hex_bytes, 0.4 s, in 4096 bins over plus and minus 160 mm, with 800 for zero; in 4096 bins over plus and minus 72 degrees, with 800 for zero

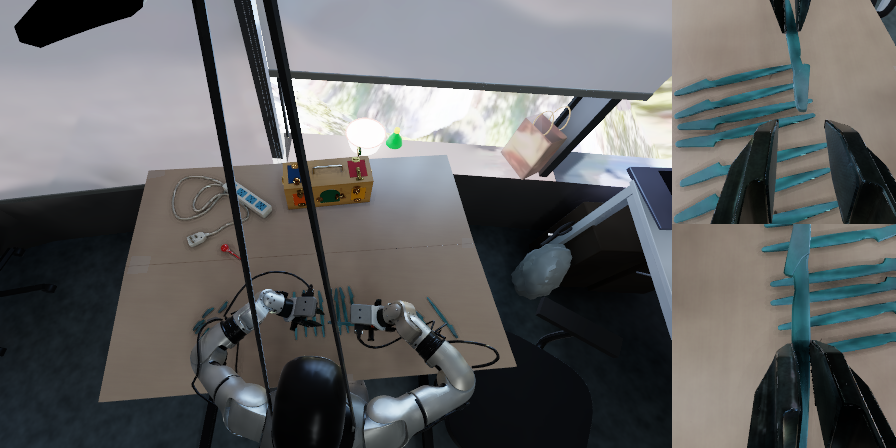R 75 950 188, -59 81 1, 5 2 100, 9. L -34 933 197, 79 60 -13, -14 -3 -99, 27. Camera 1021, 1 88 47, 100 -1 0

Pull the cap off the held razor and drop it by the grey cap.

800800800807802800FFF81480888A7EE7D9803A7A
